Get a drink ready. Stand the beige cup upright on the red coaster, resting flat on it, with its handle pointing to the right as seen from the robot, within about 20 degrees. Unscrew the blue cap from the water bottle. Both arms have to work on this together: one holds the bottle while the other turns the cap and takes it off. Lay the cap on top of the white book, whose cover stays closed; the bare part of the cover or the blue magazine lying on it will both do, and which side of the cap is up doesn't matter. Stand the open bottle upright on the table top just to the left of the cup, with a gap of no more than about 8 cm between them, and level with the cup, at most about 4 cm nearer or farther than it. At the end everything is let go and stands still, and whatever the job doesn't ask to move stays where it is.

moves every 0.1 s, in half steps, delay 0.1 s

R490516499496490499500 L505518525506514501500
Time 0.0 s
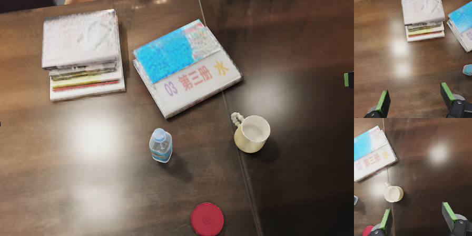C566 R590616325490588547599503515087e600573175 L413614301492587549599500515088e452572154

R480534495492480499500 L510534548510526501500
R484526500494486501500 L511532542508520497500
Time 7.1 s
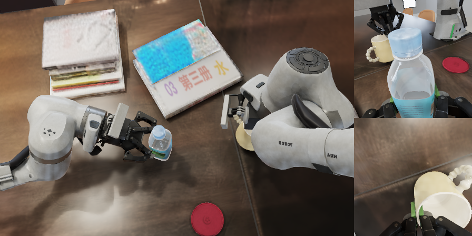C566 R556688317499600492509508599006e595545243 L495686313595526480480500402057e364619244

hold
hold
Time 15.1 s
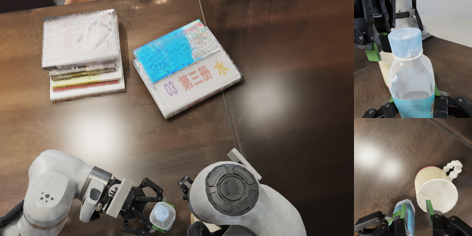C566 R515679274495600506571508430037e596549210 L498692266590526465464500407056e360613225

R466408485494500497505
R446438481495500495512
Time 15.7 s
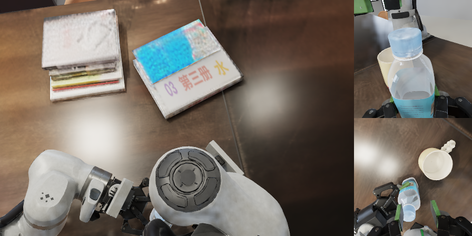C566 R502661271498600502571503430052e596550207 L498692266590526465464500407056e360613225

R475496491499500496506
R478500495498500498506
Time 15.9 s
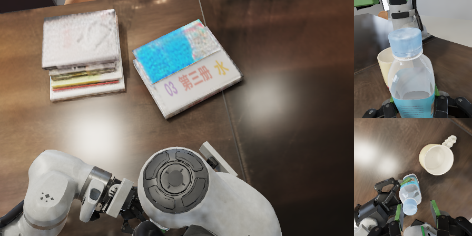C566 R499660269498600502571502430055e594550209 L498692266590526465464500407056e360613225

R484500498
R486500496
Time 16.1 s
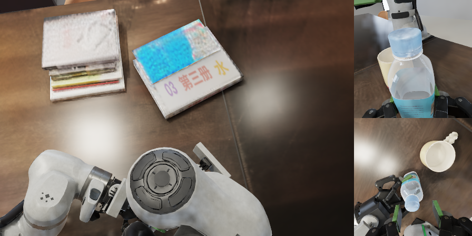C566 R497660269499600501571501430058e592549211 L498692266590526465464500407056e360613225

R486500496500500498500
R486500496
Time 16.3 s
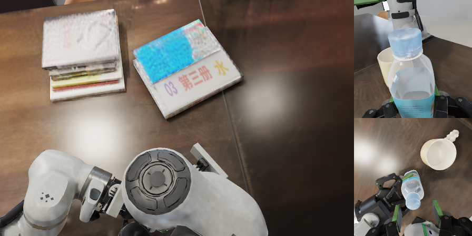C566 R496660268499600501571501430058e592549211 L498692266590526465464500407056e360613225

R486500498
R490498497
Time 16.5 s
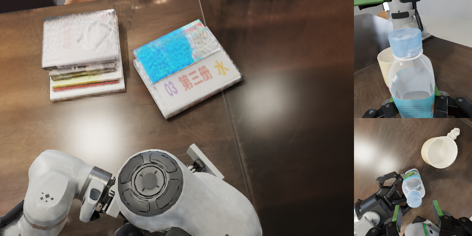C566 R494660268499600501571501430058e591548212 L498692266590526465464500407056e360613225

hold
hold
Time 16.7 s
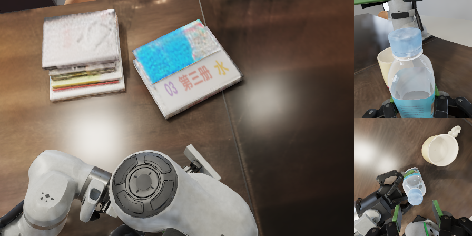C566 R493660268499600501571501430058e590548213 L498692266590526465464500407056e360613225

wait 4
R500516502
R500532502
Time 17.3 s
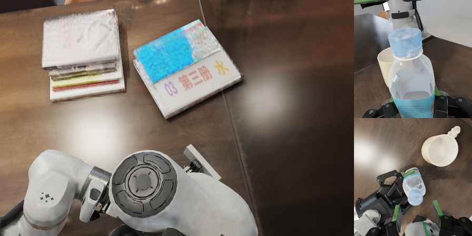C566 R494661268500600501571501430058e590548213 L498692266590526465464500407056e360613225

R499544504
R499542504
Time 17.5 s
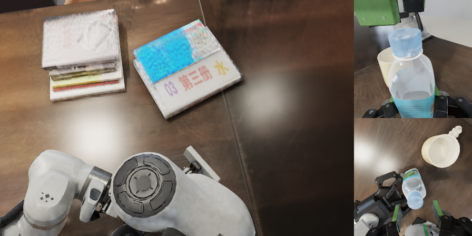C566 R494664268500600500571500430058e588548215 L498692266590526465464500407056e360613225

R498524502500500500460
R498514500500500500460
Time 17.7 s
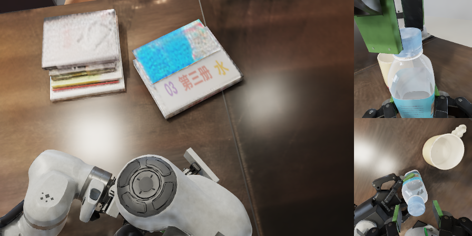C566 R494668268500600500571500430057e587547217 L498692266590526465464500407056e360613225

R498504502500500500460
R500502502500500500460
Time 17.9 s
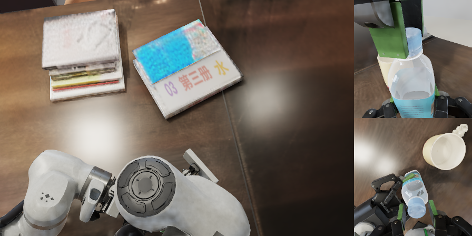C566 R494669268500600500571500430040e586547217 L498692266590526465464500407056e360613225

R500502502500454500464
R500500500500408500469
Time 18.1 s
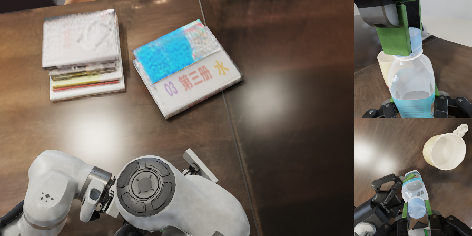C566 R494669268501600501576500435031e586547218 L498692266590526465464500407056e360613225

R500500500498392502468
R500500500498392502468
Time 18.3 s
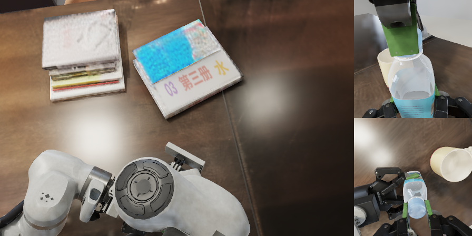C566 R493669268501600501595500468031e587547219 L498691266590526465464500407056e360613225

R500500500498392500490
R500500500500392500490
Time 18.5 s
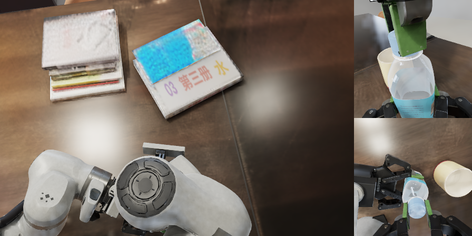C566 R493668268500600500600500508031e587546222 L498691266590526465464500407056e360613225

R500500500498392500490
R500498500498394502490
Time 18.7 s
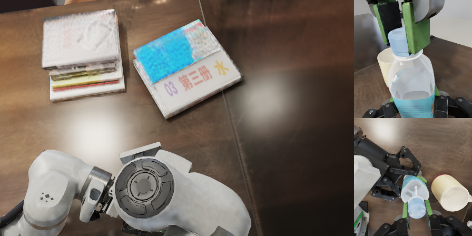C566 R493668268501600501588499548031e588546223 L498691266590526465464500407056e360613225

R500500500498394500490
R502502498498392500490
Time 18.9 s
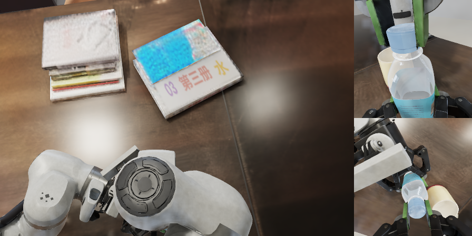C566 R493668268500600501562499579031e589546225 L498692266590526465464500407056e360613225

R502504498498392500490
R502504500498392500490
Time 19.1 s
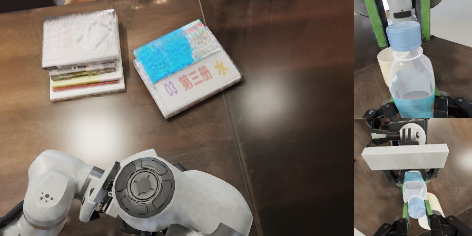C566 R493667268500600501526499597031e590545226 L498692266590526465464500407056e360613225

R502492500498422500490
R502480500498454500490
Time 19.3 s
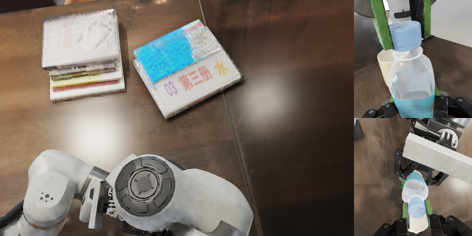C566 R493667268500600500490500599031e590545228 L498692266590526465464500407056e360613225

R502456500500470500490
R502442500500478500490
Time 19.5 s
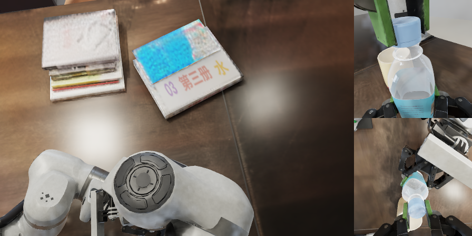C566 R493665268500600500475500597031e592545227 L498691266590526465464500407056e360613225

R502462498500490500490
R500492498
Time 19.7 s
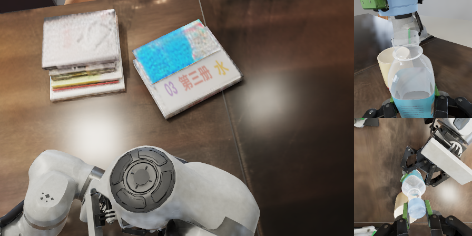C566 R493659269500600500469500595031e595545226 L498691266590526465463500407056e360613225

R500508498
R498504498
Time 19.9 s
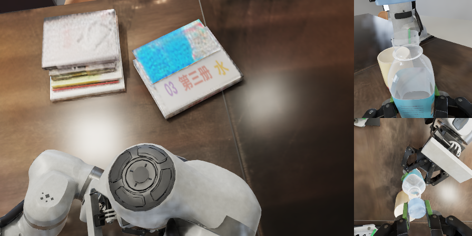C566 R494658269501600500469500595031e595546226 L498691266590526465463500407056e360613225

hold
hold
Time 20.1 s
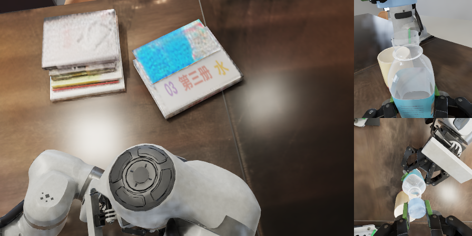C566 R493659268500600500469500595031e595545226 L498691266590526465464500407056e360613225

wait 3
R508502529500504500490 L498500500500502500532
R515504558500508500490 L496500501500502500532
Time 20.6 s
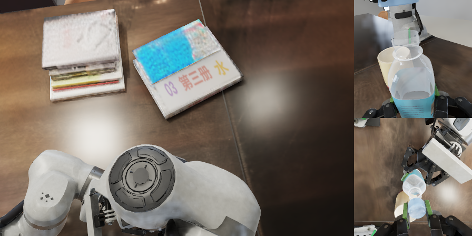C566 R493659269500600500469500595031e595545226 L498692266590526465464500407056e360613225

R515504558500506500490 L496500501500502500532
R507508551500506500490 L479494509500500500523
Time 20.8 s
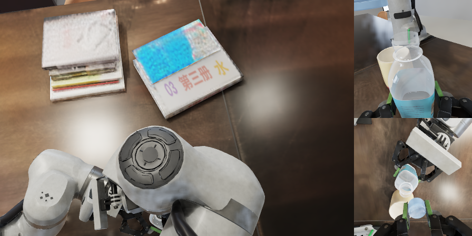C566 R496659275500600500472500596031e594545227 L498692266590526464463500407069e360613225

R509508556500508500490 L462488515500500500514
R516512575500510500490 L447482519
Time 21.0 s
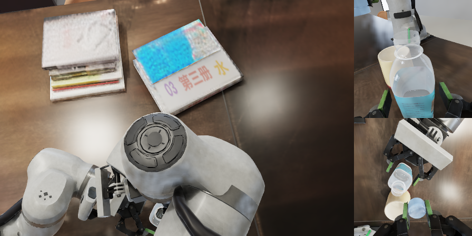C566 R496660280500600500475500597031e593545228 L496691267590526464463500407086e360612224

R508508547 L466486510
R505510541500504498490 L468482512
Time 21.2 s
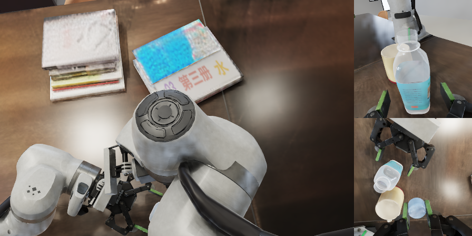C566 R498661287500600500478500598031e591545230 L490690269590526465463500407088e360610220

R509514552500508498490 L457476519
R516522575500510500490 L438468526e502490452
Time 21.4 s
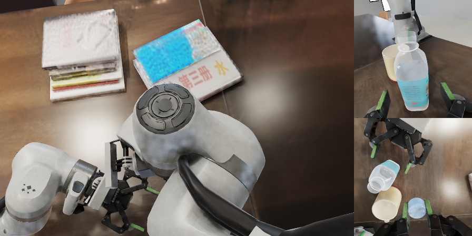C566 R499662291500600500480500598031e590545232 L488688270590526464463500407088e360609217

R508516547 L456478512e501498460
R507512539500504500490 L479472507
